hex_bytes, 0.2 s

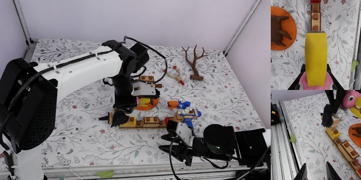R 181 565 252, -77 56 30, 36 -1 93, 35. L 61 553 376, 26 97 1, 8 -1 -100, 42. Camera 699, 12 77 63, 99 -15 0

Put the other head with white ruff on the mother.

8008008008057F77FEA1280E8047FE801808802B08
